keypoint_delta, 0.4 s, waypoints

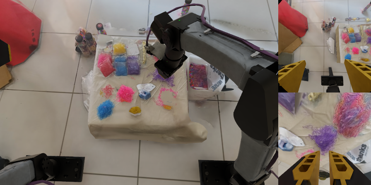R 103 563 270, 0 100 1, 72 0 70, 17. L -350 298 194, 0 87 50, 100 2 -3, 93. Camera 610, -1 95 31, 100 1 0

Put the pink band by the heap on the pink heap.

R469474427484499523489501500 L500500500504500500495500500
